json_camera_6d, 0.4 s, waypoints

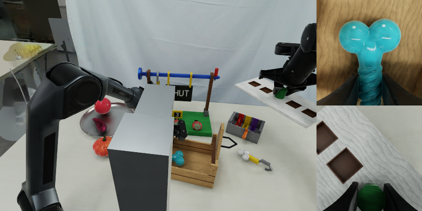R 382 -46 610, 15 45 88, 96 16 -24, 26. L 24 183 695, 17 82 55, -2 56 -83, 25. Camera 566, 0 -83 -56
{"right": {"position": [0.382, -0.046, 0.610], "rotation": [0.254, -0.878, 0.406, 0.956, 0.164, -0.243], "gripper": 0.026}, "left": {"position": [0.024, 0.183, 0.695], "rotation": [0.985, -0.130, -0.117, -0.025, 0.557, -0.830], "gripper": 0.025}}

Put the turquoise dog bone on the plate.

{"right": {"position": [0.382, -0.046, 0.610], "rotation": [0.254, -0.878, 0.406, 0.956, 0.164, -0.243], "gripper": 0.013}, "left": {"position": [0.025, 0.136, 0.669], "rotation": [0.982, -0.155, -0.109, -0.002, 0.566, -0.825], "gripper": 0.012}}
